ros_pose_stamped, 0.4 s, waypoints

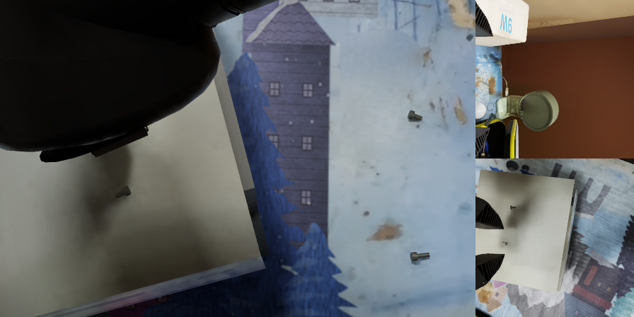R 326 67 132, 0 1 -100, 94 34 0, 29. L 471 223 213, 95 -16 -28, -17 -99 0, 94. Camera 152 -18 854, 18 3 -98, -8 -100 -4
right_pose: {position: {x: 0.3258, y: 0.0675, z: 0.1321}, orientation: {x: -0.574, y: -0.819, z: -0.003, w: 0.001}}
right_gripper: {position: 0.0293}
left_pose: {position: {x: 0.4706, y: 0.2232, z: 0.2134}, orientation: {x: 0.796, y: -0.066, z: 0.599, w: 0.052}}
left_gripper: {position: 0.0944}

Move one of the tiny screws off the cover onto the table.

right_pose: {position: {x: 0.3297, y: 0.0663, z: 0.0973}, orientation: {x: -0.574, y: -0.819, z: -0.001, w: 0.002}}
right_gripper: {position: 0.0287}
